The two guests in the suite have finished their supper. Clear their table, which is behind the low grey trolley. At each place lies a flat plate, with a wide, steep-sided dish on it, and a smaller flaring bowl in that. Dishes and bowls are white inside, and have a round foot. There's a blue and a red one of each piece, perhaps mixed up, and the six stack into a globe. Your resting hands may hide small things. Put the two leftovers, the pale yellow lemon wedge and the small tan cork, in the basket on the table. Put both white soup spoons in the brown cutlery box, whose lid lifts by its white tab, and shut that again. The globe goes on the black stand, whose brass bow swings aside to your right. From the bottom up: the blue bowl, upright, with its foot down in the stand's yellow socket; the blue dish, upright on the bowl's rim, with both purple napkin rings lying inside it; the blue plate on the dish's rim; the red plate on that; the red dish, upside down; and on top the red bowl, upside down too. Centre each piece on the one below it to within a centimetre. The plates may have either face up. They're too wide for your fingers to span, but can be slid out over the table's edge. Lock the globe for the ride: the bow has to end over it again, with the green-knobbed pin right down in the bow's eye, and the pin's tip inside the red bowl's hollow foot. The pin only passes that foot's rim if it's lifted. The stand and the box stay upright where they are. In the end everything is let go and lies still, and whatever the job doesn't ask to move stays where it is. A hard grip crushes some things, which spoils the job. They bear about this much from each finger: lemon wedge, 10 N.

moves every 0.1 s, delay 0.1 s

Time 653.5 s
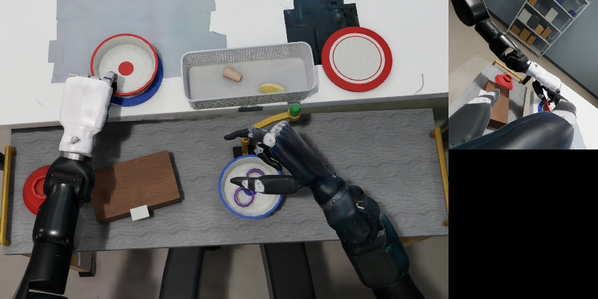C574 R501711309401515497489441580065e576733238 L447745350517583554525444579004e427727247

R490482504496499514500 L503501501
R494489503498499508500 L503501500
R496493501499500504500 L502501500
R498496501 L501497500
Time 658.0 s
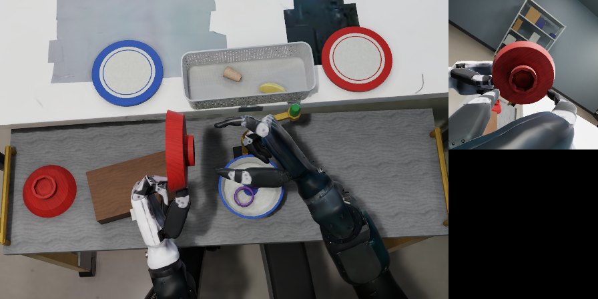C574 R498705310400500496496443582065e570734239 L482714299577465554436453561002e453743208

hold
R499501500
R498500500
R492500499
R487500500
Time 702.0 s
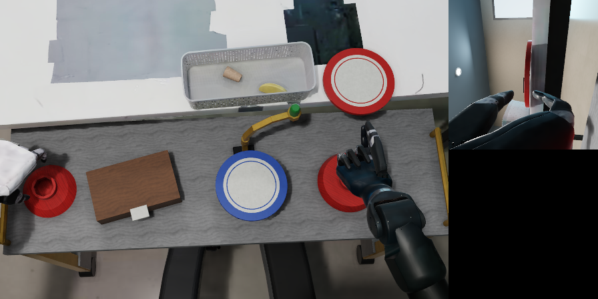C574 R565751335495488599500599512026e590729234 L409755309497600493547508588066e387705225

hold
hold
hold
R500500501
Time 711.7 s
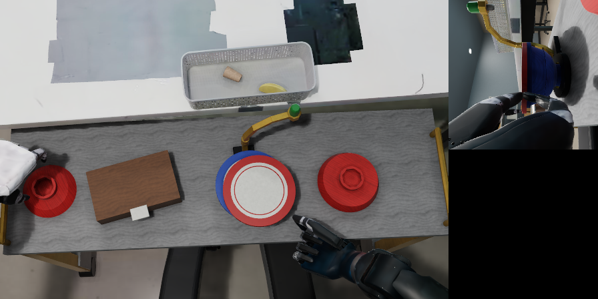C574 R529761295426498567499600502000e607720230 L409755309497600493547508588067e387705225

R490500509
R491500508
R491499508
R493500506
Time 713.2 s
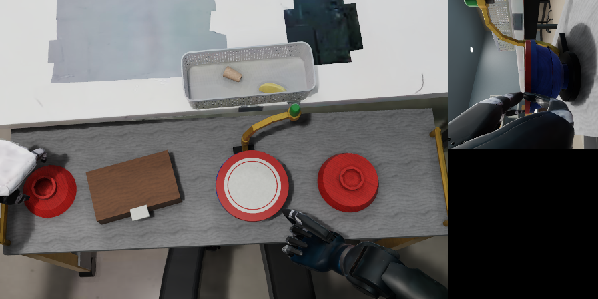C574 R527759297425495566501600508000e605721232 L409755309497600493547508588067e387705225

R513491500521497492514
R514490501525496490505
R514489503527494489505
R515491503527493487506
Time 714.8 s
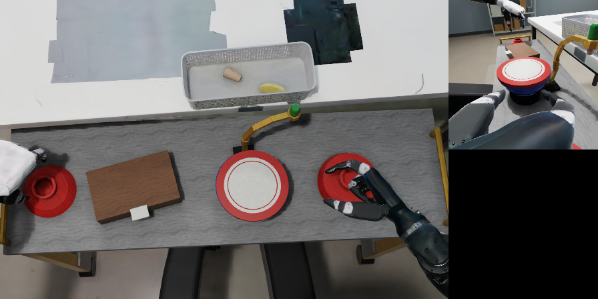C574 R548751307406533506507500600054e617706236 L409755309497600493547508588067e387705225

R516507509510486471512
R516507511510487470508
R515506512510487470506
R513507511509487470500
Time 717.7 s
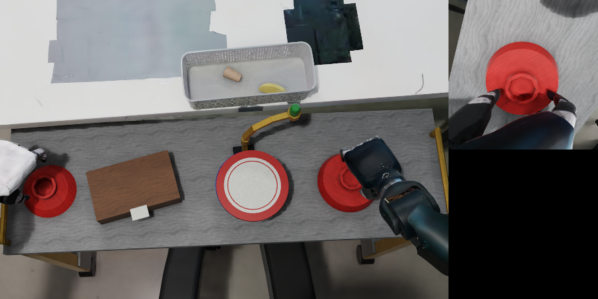C574 R562772316502600500455501589064e608708248 L409755309497600493547508588067e387705225

R498506500e493514491
R499503500e493514490
R498504497499501501460
R499505496498500501460
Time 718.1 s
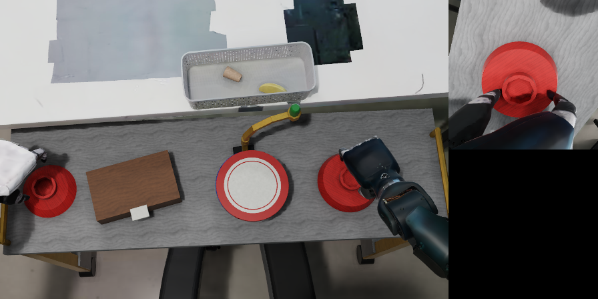C574 R562773316501600501455500589047e607711246 L409755309497600493547508588067e387705225

R499502499499500500460
R500501499500500500460
R500500500500500500460
R499500500500500500460
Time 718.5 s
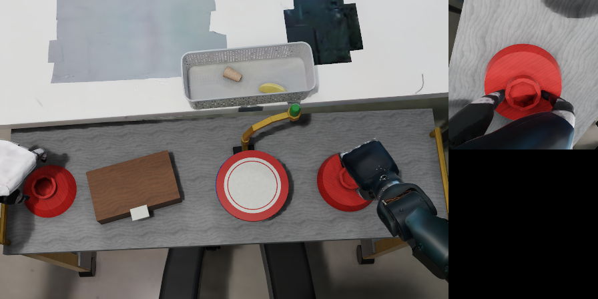C574 R562774316501600501455500589047e607712246 L409755309497600493547508588067e387705225

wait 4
R500499500
R500498500
R501492500
R502487500e500504494
R499477499501498500490e502503492
R495473495501497501490
R488469487502491500490
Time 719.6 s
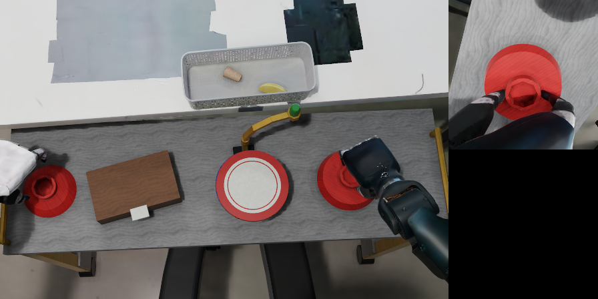C574 R559766313500600500451500587047e608712244 L409755309497600493547508588067e387705225

R485463483504488499490
R479457479506485499490e510495492
R473455476506483499490e506498494
R463458476507483501490
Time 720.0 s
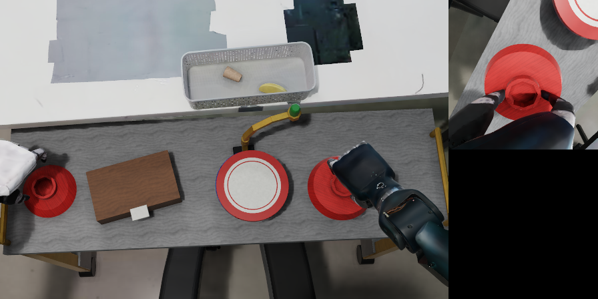C574 R551752306501600505437496578047e610710244 L409755309497600493547508588067e387705225

R457460478508483501490
R451468488506487502490
R446474498505490503490e467516523
R442484510501494504490e453520530
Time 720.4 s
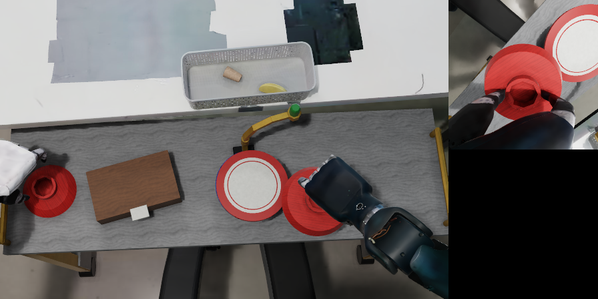C574 R533741299499599510425492565047e602713249 L409755309497600493547508588067e387705225

R440493517498496504490
R448499524495500501490
R455501525494502498490
R467504522496502498490
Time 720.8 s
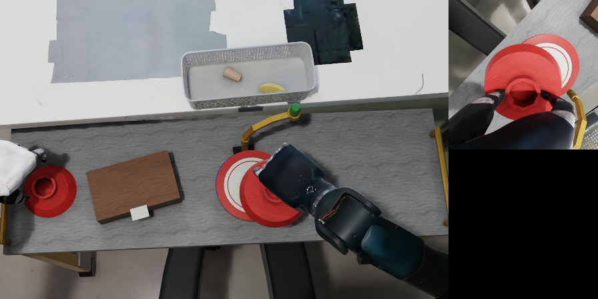C574 R518743305500600503425498566047e588717258 L409755309497600493547508588067e387705225

R476507517497501499490
R488510509e483506501
R495512505e491509494
R497508502
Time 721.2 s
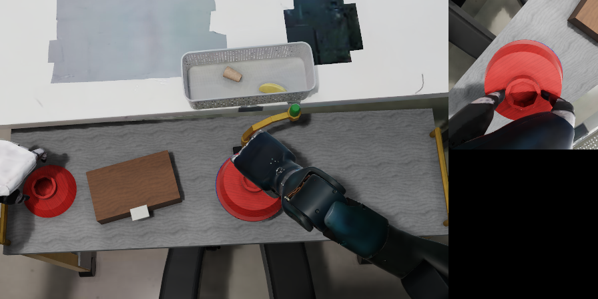C574 R512747309502600500426501567047e579718262 L409755309497600493547508588067e387705225

R499507500
hold
hold
R500498502
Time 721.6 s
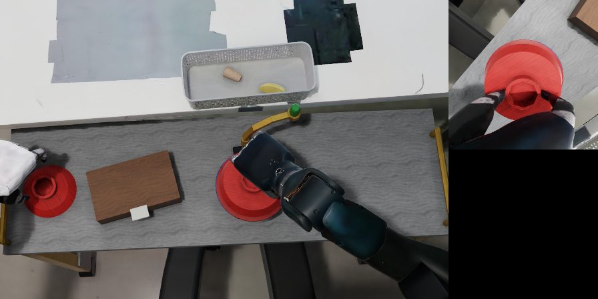C574 R512748309501600499426501567047e578719261 L409755309497600493547508588067e387705225

R500498502
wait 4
R501500500
R501502500
R501505500
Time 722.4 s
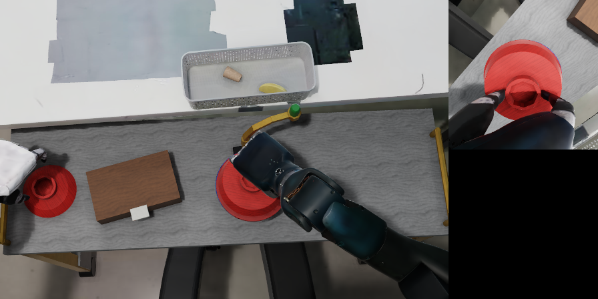C574 R511748309501600500426501567047e578719261 L409755309497600493547508588067e387705225

R501508500
R501510499
R501510499
R500507499
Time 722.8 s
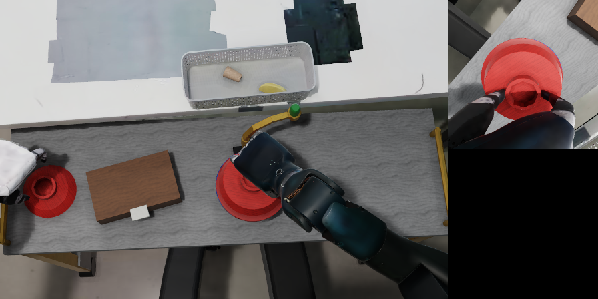C574 R512751310501600501426500567047e579719260 L409755309497600493547508588067e387705225

R500505499
R500503499e497505496
R500502499e497504496
R499502498
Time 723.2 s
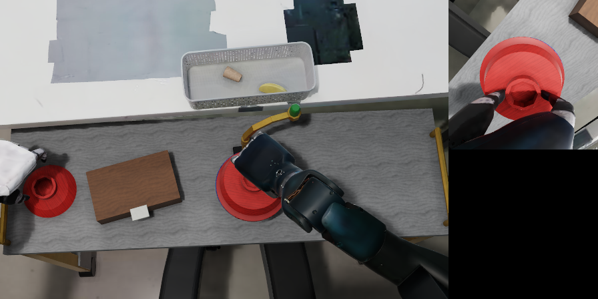C574 R512752310501600501426500567047e578720259 L409755309497600493547508588067e387705225

R500501498
R500501498
hold
R501501499
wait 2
R500500499
R500499499500501500517
R500498500500501500517
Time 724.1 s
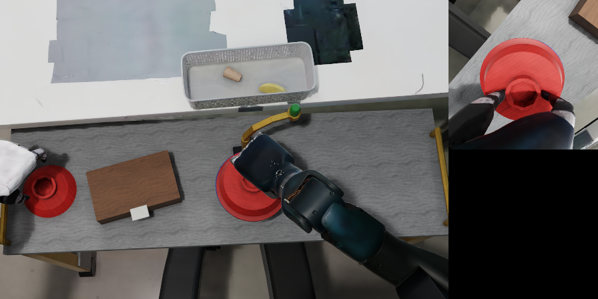C574 R512752310501600501426500567047e578721259 L409755309497600493547508588067e387705225

R500499500500500500521
R500499501501500500511
R500498502501500500506
R500499502
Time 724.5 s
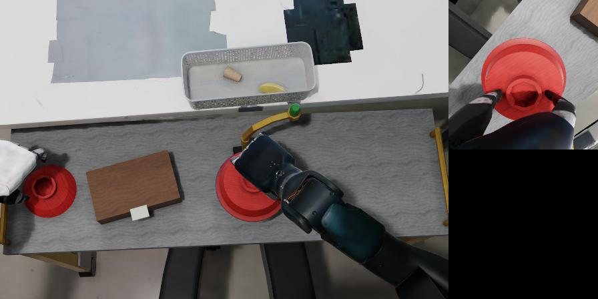C574 R512752309502600500426501567059e578721259 L409755309497600493547508588067e387705225

R499499502
R499499501
hold
R500498501 L500501499
R500497500 L500502500
R500491500 L500508500
R500486500 L500513500e499496505
R502477503501500501500 L501522500e501498507
R505470505503501502500 L500527500
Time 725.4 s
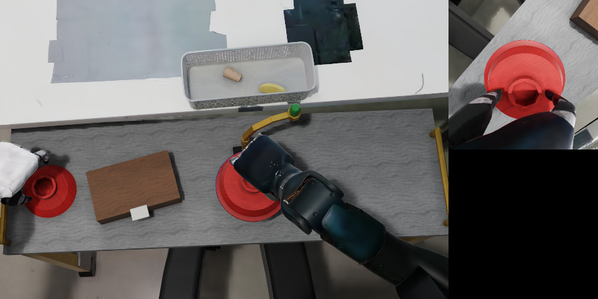C574 R511748308501600500425501567059e579719260 L410760309497600493548508587067e388705226

R515464511507502504500 L498528502
R524462515509503506500 L501529502
R537461521510506506493 L502525500e507504510
R544461524510508505493 L502519500e504500510
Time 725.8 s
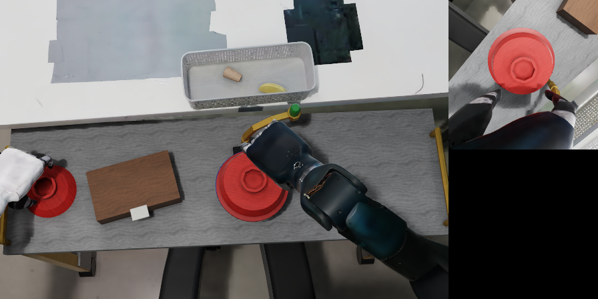C574 R519733314493599510429489569059e585716261 L409771309497600493547508588067e390708229

R551467527508510504489 L500512502
R553471529507512503492 L499509502
R552479528504512502500 L501505502
R548485526502512502500 L502503501e499495506
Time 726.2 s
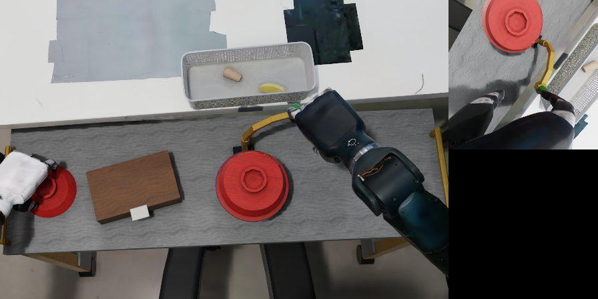C574 R539721326489597520442477579050e596710260 L409775309498600492547508588067e391707231

R541490523501511502500 L501500501501501499460e497492506
R534494519500509502500 L500499501501501500460
R524497514500507502500 L496500500500500501460
R518498510500505501500 L499504497498500501460
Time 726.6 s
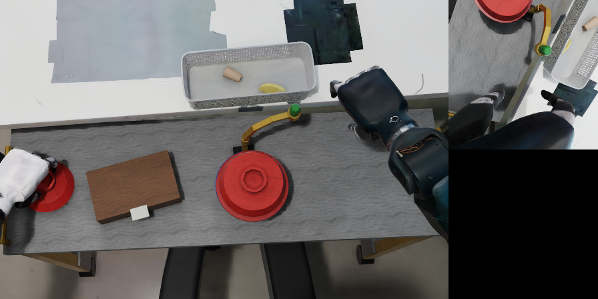C574 R550719333489597521452476585050e600707259 L409773311499600495547505588047e391706233

R510498506 L500503498499500501460
R506498503 L500503498499500501460
R501498502 L500503497e497494504
R500498501 L500503497e497494504
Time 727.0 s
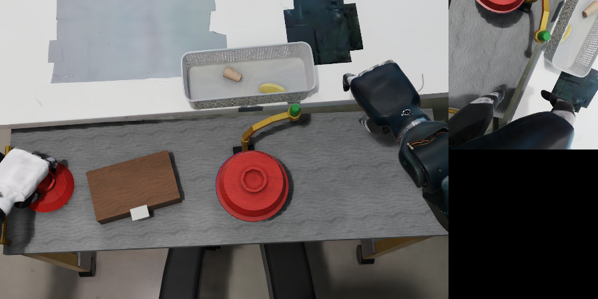C574 R553719334490597521455477586050e601707259 L409773311499600495547505588047e391706233

L500503497
L500503498
L500503497
L500503497
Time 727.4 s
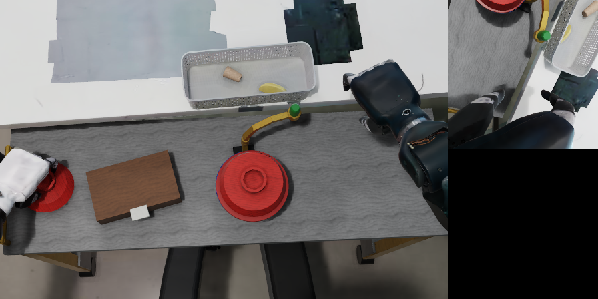C574 R553719334490597521454476586050e601707259 L409773311498600495547505588047e390705234

L499503497
L500503497
L500503497
L499502497
L500501497
L500494497
L500488498
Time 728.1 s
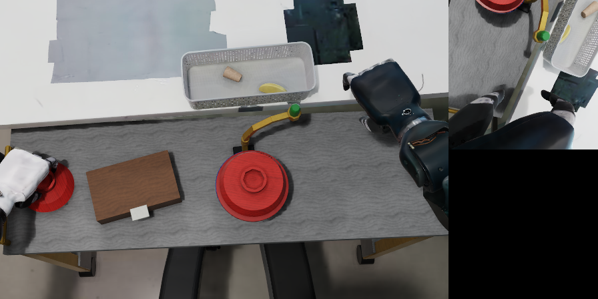C574 R553719334489597521454476586050e601707259 L409772311497600495547506588047e389704233

L499483499
L499479502e490483500
L499483503e492485502
L499487504
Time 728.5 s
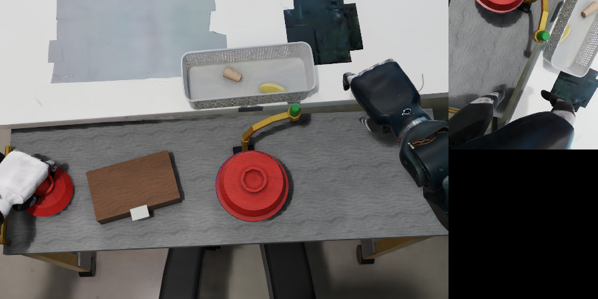C574 R553719334489597521454476586050e601707259 L409769308496600491547509588047e387701232

L501490506
L501492506
L500494505
L500494505
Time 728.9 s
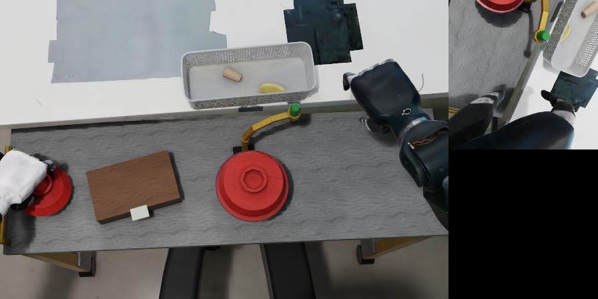C574 R553719334489597521454476586050e601707259 L409768308497600492548509587047e386699233

L500494505
L500495504
L500496503
L500498502
hold
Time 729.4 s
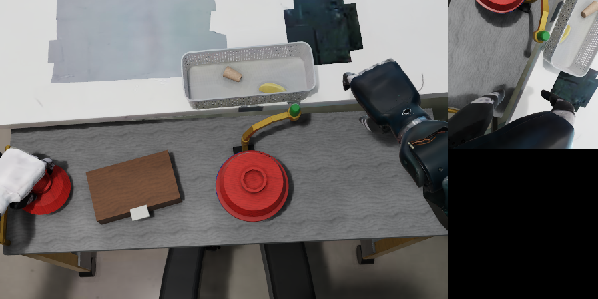C574 R553719334489597521454476586050e601707259 L409767309497600493547508588047e386699233

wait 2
L501499500
L501497500
L502491500500501499490
L503486500
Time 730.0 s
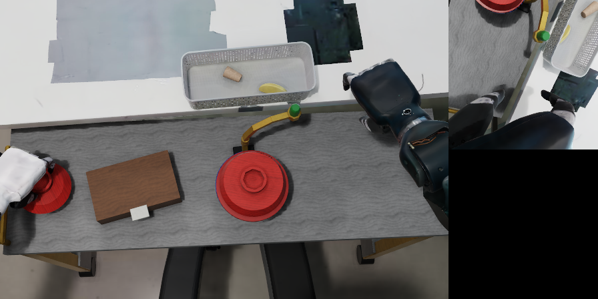C574 R553719334489597521454476586050e601707259 L410765309498600493548507587047e385697232

L508477500501501500490
L513471499501502499490
L524466499501503498490
L531466499501503499490
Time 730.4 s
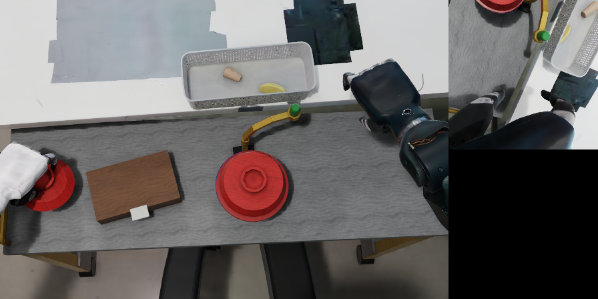C574 R553719334489597521454476586050e601707259 L415756309499600494550506587047e383694232

L542469498502504499490
L546472498502504498490
L550477497501505498490
L552479498501505498490
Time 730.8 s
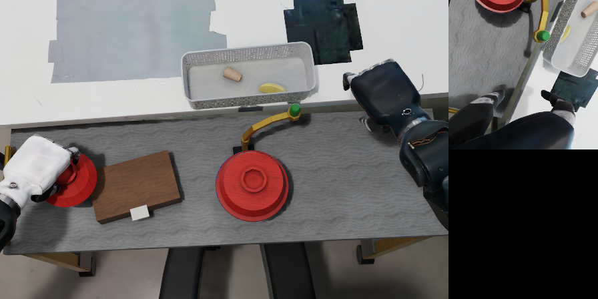C574 R553719334489597521454476586050e601707259 L431745309500600496553503585047e384692234

L556483497501505498490
L555485497502504498490
L556488496501505498490
L556489496501505497490
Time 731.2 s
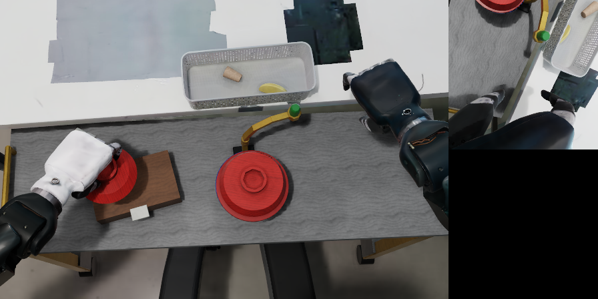C574 R553719334489597521454476586050e601707259 L451739308503600497557501582047e390697241

L557490497502505497490e531530519
L557491497502504498490e537534518
L558492496501504497490
L557494495500504497490
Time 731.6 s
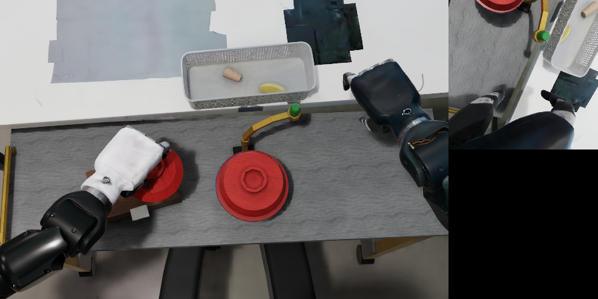C574 R553719334489597521454476586050e601707259 L472736308505600499561498579047e402707249

L557493496501504497490e545526517
L558494496502505498490e550529513
L557496496501504497490
L554499495500504497490
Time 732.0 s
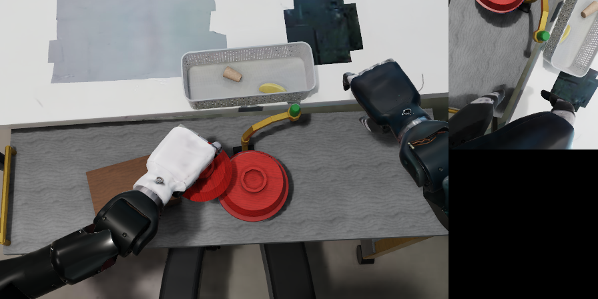C574 R553719334489597521454476586050e601707259 L494733307508600501565494575047e418715256

L548498496500503498490
L543498497500503499490e545519500
L529506498e535523489
L519515497
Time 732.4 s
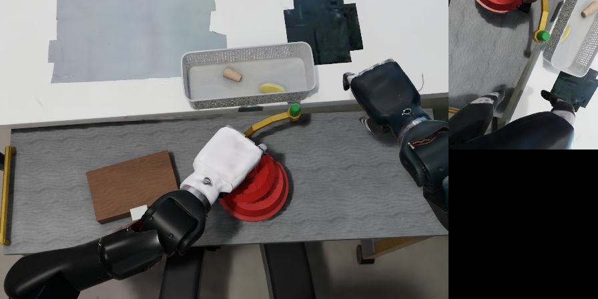C574 R553719334489597521454476586050e601707259 L511731307510599503568491572047e432720259

L506522497
L501520499e508517480
L499514499e510517480
L500510497
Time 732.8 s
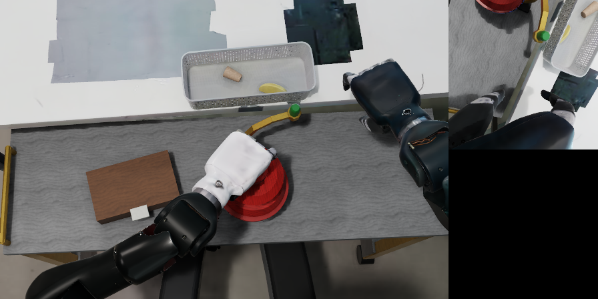C574 R553719334489597521454476586050e601707259 L512739307509600502568492572047e437725254

L500505498
L500502499e503504494
hold
hold
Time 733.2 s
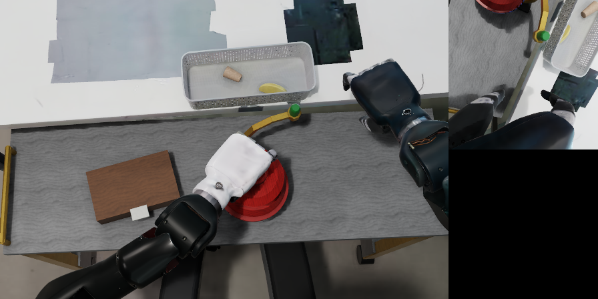C574 R553719334489597521454476586050e601707259 L512739307510599502568492573047e439728252

L499502499
hold
hold
hold
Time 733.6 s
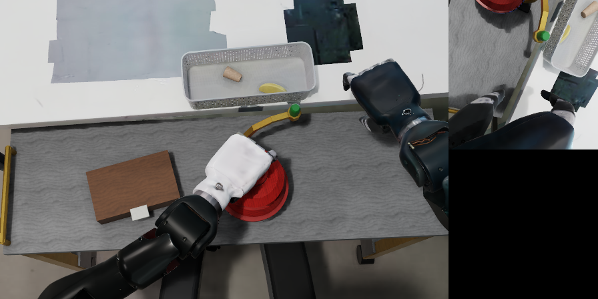C574 R553719334489597521454476586050e601707259 L512740307510600502568492573047e439728251

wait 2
L501501500
L501502500
L501504500499500501490
L501507499497501502490e510506494
L501509499497501503490e512507492
